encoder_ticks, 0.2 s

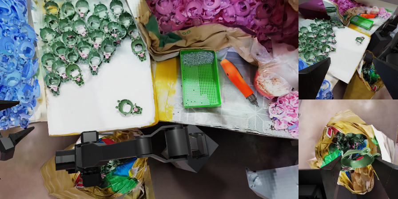R joints 48 110 73 -38 0 0, 12 3 29, 1 26 -97, 100 -2 0, 55. L joints 1 62 71 -48 0 -1, 143 119 290, 36 -69 -63, -88 -47 1, 86. Camera -26 -215 905, 26 -4 -96, -15 -99 0
2594,3301,2879,1615,2050,2045,55,2061,2755,2856,1502,2045,2036,86

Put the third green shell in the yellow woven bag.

2611,3391,2866,1695,2051,2045,15,2061,2755,2856,1502,2045,2036,86
